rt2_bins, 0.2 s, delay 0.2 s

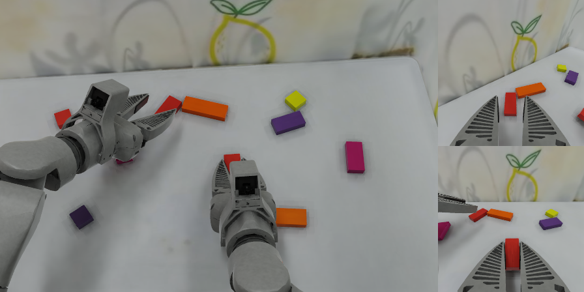R 488 -29 35, 82 0 -57, 0 -100 -1, 29. L 609 102 62, 65 -49 -57, -60 -80 0, 53. Camera 68 36 880, 48 -4 -88, -9 -100 0

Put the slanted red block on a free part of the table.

0 128 128 128 128 128 128 216 127 128 127 128 129 128 139
